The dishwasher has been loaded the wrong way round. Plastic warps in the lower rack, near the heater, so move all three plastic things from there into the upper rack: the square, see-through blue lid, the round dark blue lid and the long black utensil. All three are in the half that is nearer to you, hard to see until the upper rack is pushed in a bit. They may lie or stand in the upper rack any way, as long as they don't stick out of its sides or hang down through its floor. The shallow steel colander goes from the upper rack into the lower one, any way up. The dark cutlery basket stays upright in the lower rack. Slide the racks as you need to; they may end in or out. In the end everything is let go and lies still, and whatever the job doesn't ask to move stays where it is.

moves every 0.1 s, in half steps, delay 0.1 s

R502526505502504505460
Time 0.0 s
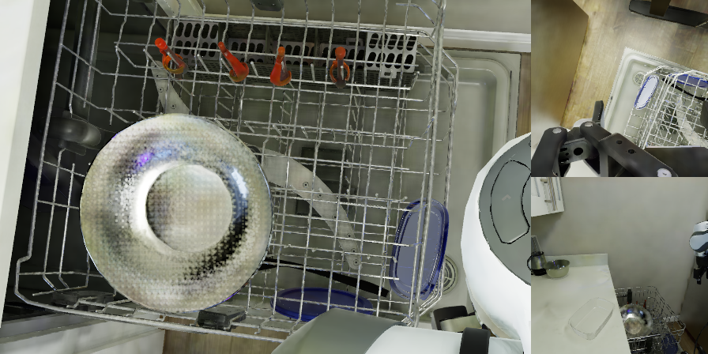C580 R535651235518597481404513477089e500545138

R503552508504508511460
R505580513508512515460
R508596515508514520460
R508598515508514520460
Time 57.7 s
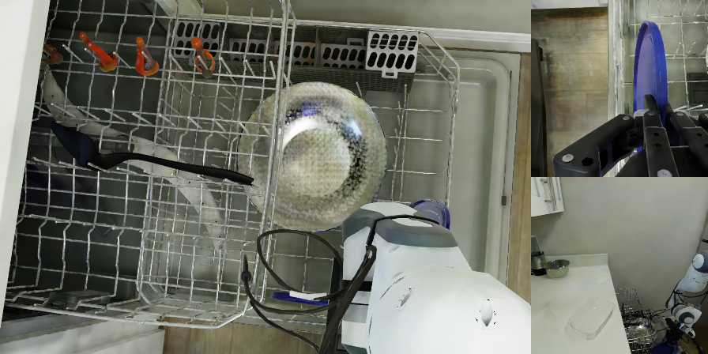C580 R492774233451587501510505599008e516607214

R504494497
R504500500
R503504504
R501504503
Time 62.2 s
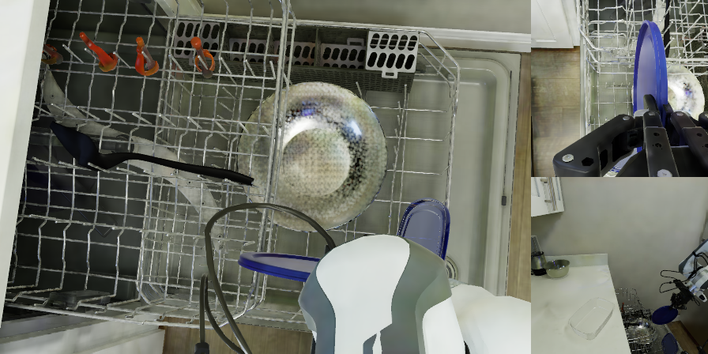C580 R490697244449584518513487598008e501550165

R400450485
R434470486
R437488488502500501493
R432500489
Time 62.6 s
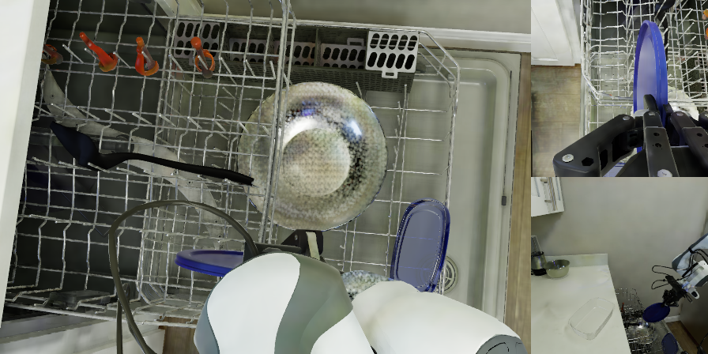C580 R475690245447583518511486598008e496548158

R420508490503498499493
R437508488
R436522489
R437534492
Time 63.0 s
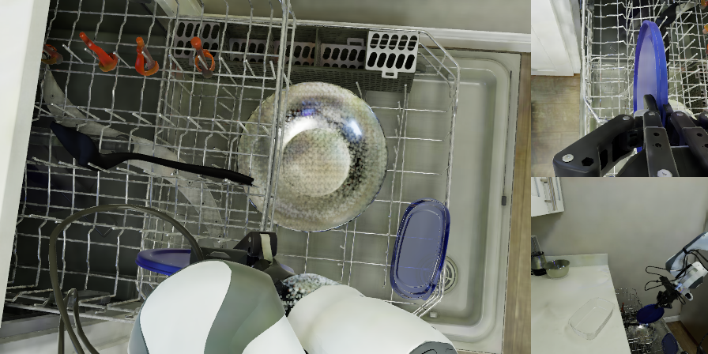C580 R463690244447583519512485598008e493548158

R427544494
R444540497
R444548502
R445556504
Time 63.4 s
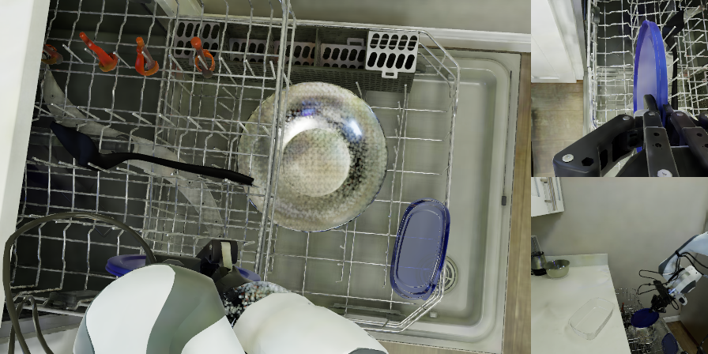C580 R453694243447583519513486598008e491549162

R438566504
R450556503503494499492
R454568504503494499492
R458576509503494499493
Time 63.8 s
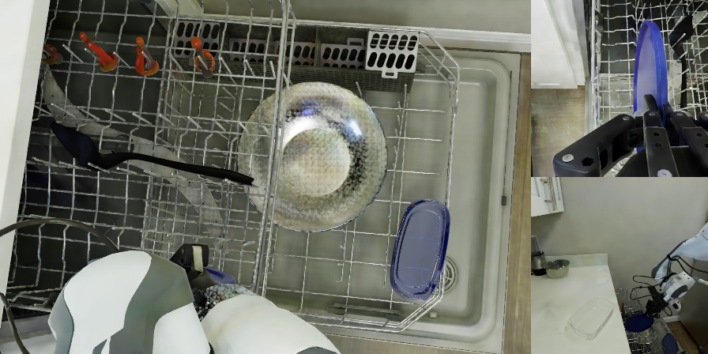C580 R444701242447583518513486598008e489553170

R457584510503494499493
R465594512501494498493
R475594515
R483588516
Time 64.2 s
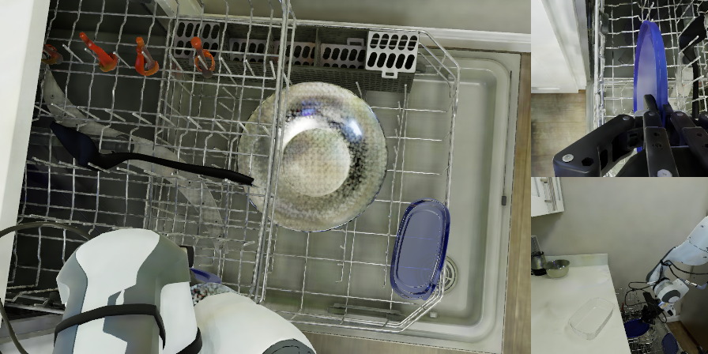C580 R438711242446582518512487598008e487559181

R494564517
R500554518505496498493
R503542517505496498493
R504536515505496498493
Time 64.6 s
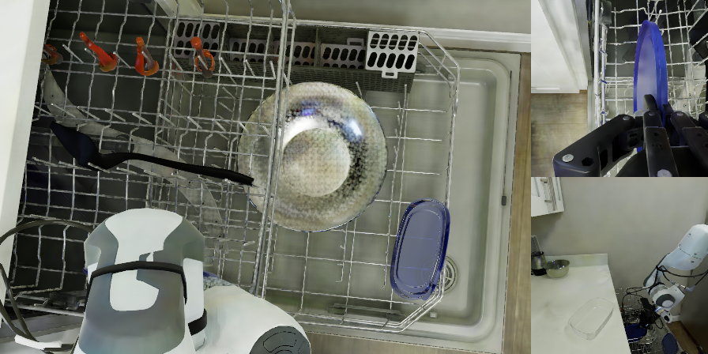C580 R436721242446583517512488599008e486566190

R502532514505496498493
R501528512505496498493
R501526512505496498493
R502524510504496497493
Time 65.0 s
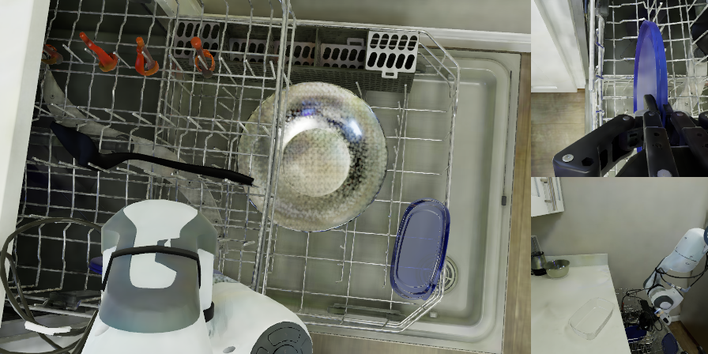C580 R436726243446583517512487598008e486570194

R504522511504496497493
R504522511505496498493
R505516509505494498493
R504510506505494498493
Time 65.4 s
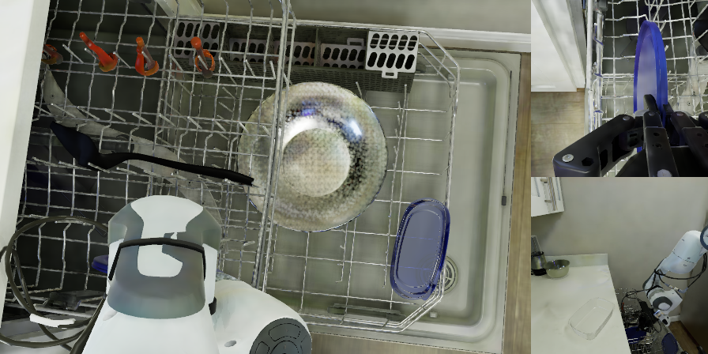C580 R436728244447583517512487598008e485572196

R504506506504496500524
R504502506504496500524
R504500506504496500523e492500498
R504500506504496500513e493500497
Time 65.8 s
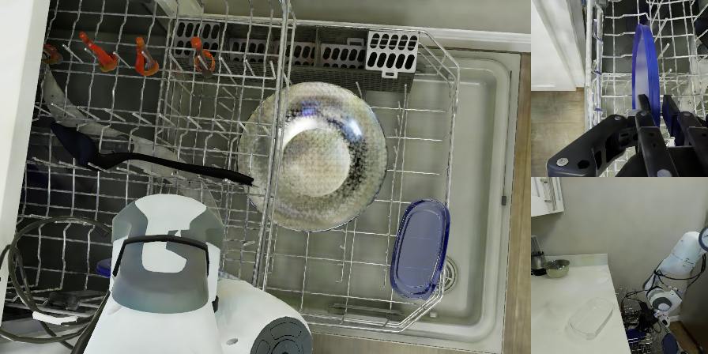C580 R437729244447583517512487598023e485573197

R500500504
hold
hold
hold
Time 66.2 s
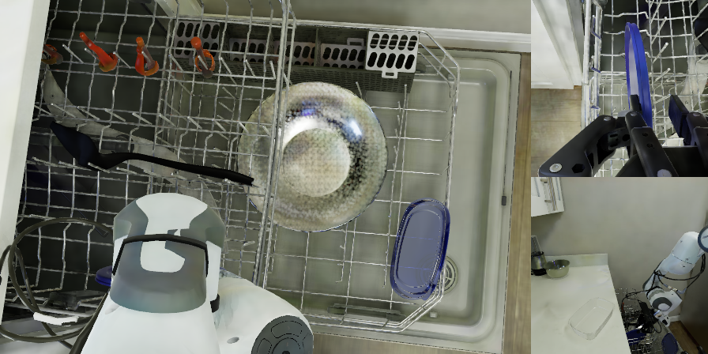C580 R437730245447583518510486598032e484573197

hold
hold
hold
hold
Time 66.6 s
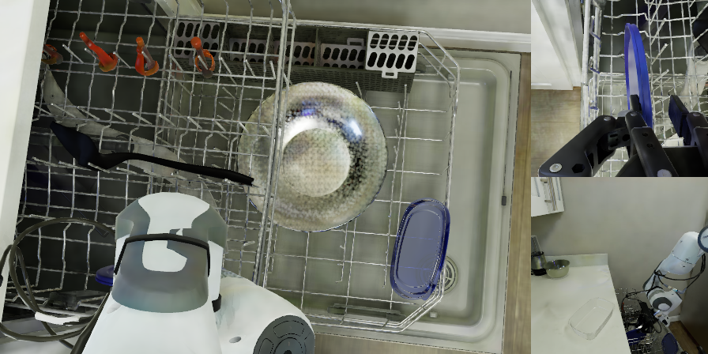C580 R437730245446582518510485598032e485573196

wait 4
R519478493501498498500
R537458489501496498500
R562444481503490495512
R580434476504486495512
R589432472503484495510
R595444473503480495500
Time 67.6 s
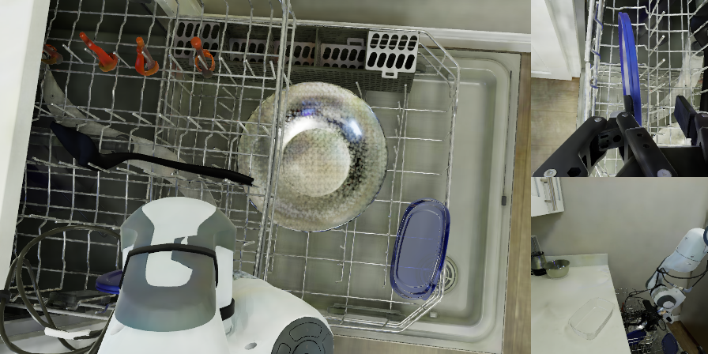C580 R444725244448584517504482598044e487568193

R598456472503476495500
R599468474503474493500
R598488481502472492500
R596502489502468492500
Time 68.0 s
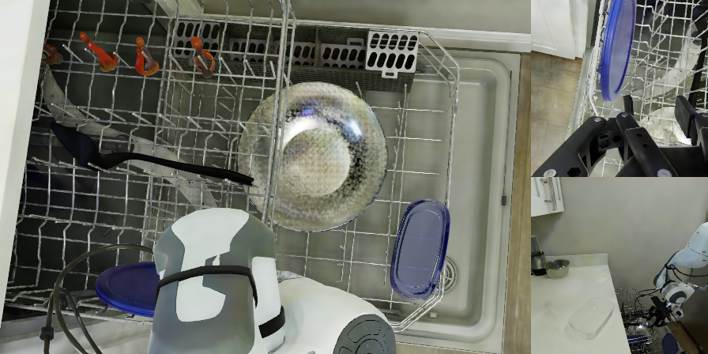C580 R458720243450585514491479597044e492563187

R596514495502466492500
R567514495500476496500
R564526500500474496500
R564538506500470496500
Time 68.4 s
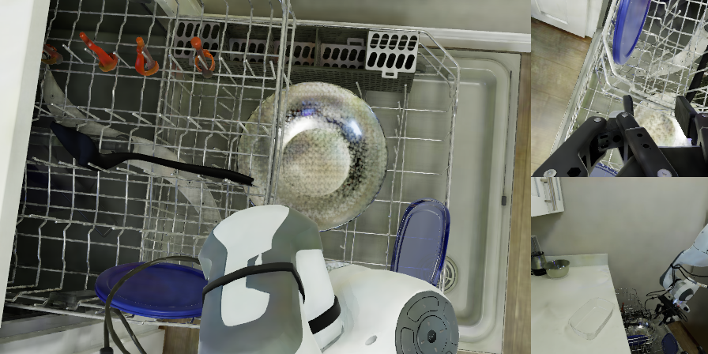C580 R472721243452587509477478595044e496562187

R574550513499466493500
R559546515500474496500
R561554521500474496500
R565558522500470496500
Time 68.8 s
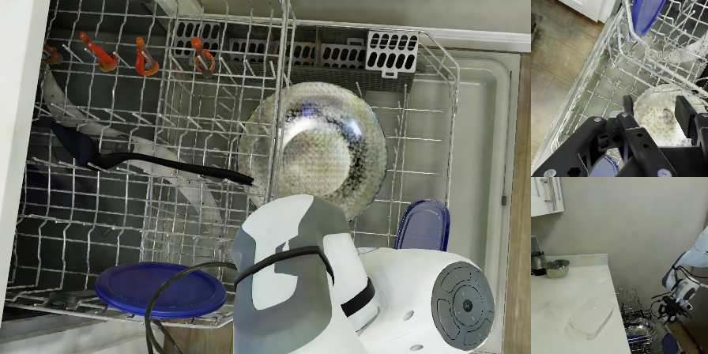C580 R481725244454589503464478591044e499565190

R572564526500466496500
R558554523499474497500
R559560524499474497500
R563564526500470496500
